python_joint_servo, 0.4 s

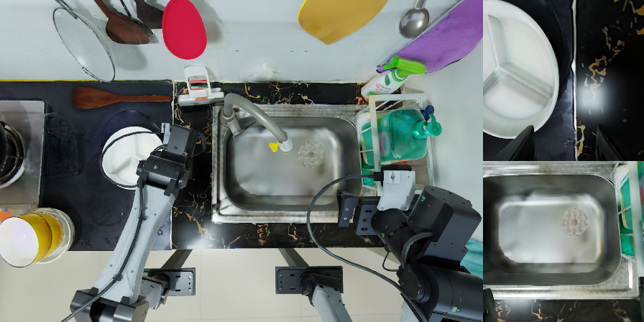R joints -12 77 98 -84 -7 -10, 276 -268 317, 47 2 -88, 0 -100 -2, 98. L joints -17 104 85 -64 -19 -12, 362 180 133, 20 29 -94, -2 -95 -30, 43. Camera 301 0 873, 8 -2 -100, -1 -100 2
right.servo_j([-0.208, 1.348, 1.710, -1.459, -0.119, -0.178])
right.gripper.move(0.098)
left.servo_j([-0.291, 1.808, 1.478, -1.121, -0.339, -0.217])
left.gripper.move(0.043)

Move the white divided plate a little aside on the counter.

left.servo_j([-0.271, 1.831, 1.408, -1.033, -0.363, -0.203])
left.gripper.move(0.042)
